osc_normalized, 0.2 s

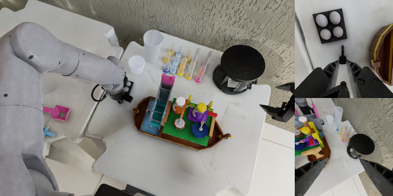R 481 -277 292, 40 48 -78, 88 -45 17, 82. L 383 251 28, -2 -1 -100, -15 -99 1, 17. Camera 100 12 897, 37 13 -92, 34 -94 0

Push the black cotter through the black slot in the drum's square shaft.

[-0.089, 0.133, 0.023, 0.006, -0.051, 0.192, 0.02, -0.017, -0.006, 0.145, -0.029, 0.026, -0.029, 1.00]
